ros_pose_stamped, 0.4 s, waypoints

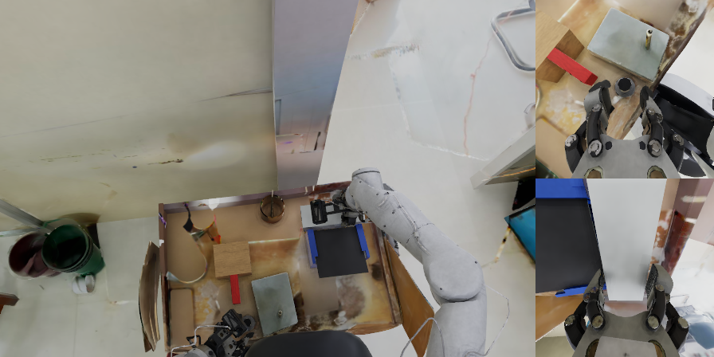R 536 -239 82, 6 11 -99, 100 3 6, 76. L 224 94 54, 46 -61 -64, -80 -60 0, 47. Camera 185 26 1280, 38 -3 -93, -8 -100 0
right_pose: {position: {x: 0.5361, y: -0.2386, z: 0.0821}, orientation: {x: -0.695, y: -0.716, z: -0.061, w: 0.019}}
right_gripper: {position: 0.0762}
left_pose: {position: {x: 0.2240, y: 0.0942, z: 0.0541}, orientation: {x: 0.812, y: -0.403, z: 0.378, w: 0.188}}
left_gripper: {position: 0.0467}

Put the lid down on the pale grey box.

right_pose: {position: {x: 0.5322, y: -0.2363, z: 0.0741}, orientation: {x: -0.693, y: -0.719, z: -0.058, w: 0.019}}
right_gripper: {position: 0.0720}
left_pose: {position: {x: 0.2351, y: 0.0832, z: 0.0421}, orientation: {x: 0.811, y: -0.403, z: 0.381, w: 0.186}}
left_gripper: {position: 0.0460}
